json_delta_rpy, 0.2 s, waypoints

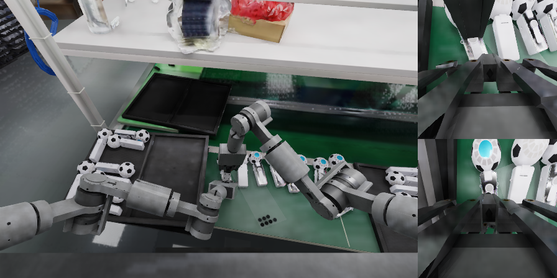R 521 -75 94, 12 3 -99, 0 -100 -3, 0. L 487 -92 49, 53 -26 -81, -24 -96 15, 0. Base. Camera 107 1 847, 62 0 -79, 0 -100 0

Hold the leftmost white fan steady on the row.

{"right": {"position": {"x": 1.0, "y": 0.0, "z": 0.4}, "rotation": {"roll": 0.0, "pitch": 0.0, "yaw": 0.2}}, "left": {"position": {"x": 0.0, "y": 0.1, "z": 0.2}}, "base": {"forward": -0.1, "left": 0.0, "turn_left": 0.0}}
